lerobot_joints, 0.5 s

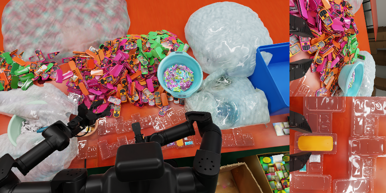R joints -57 -30 105 -124 -128 -5 -81, 212 -13 40, 8 1 -100, 16 -99 0, 52. L joints -32 86 -60 -124 68 6 2, 458 190 211, 66 -56 -50, -64 -76 0, 57. Camera 28 -31 1261, 40 -2 -92, -10 -99 -2
{"right_j1.pos": -56.9, "right_j2.pos": -30.5, "right_j3.pos": 105.4, "right_j4.pos": -123.8, "right_j5.pos": -128.2, "right_j6.pos": -5.1, "right_j7.pos": -80.9, "right_grip.pos": 48, "left_j1.pos": -32.2, "left_j2.pos": 85.7, "left_j3.pos": -60.1, "left_j4.pos": -124.2, "left_j5.pos": 68.0, "left_j6.pos": 5.7, "left_j7.pos": 2.4, "left_grip.pos": 53}

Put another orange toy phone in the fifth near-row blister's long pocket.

{"right_j1.pos": -66.9, "right_j2.pos": -41.8, "right_j3.pos": 106.6, "right_j4.pos": -130.4, "right_j5.pos": -127.4, "right_j6.pos": -2.6, "right_j7.pos": -77.3, "right_grip.pos": 49, "left_j1.pos": -32.2, "left_j2.pos": 85.7, "left_j3.pos": -60.1, "left_j4.pos": -124.2, "left_j5.pos": 68.0, "left_j6.pos": 5.7, "left_j7.pos": 2.4, "left_grip.pos": 54}
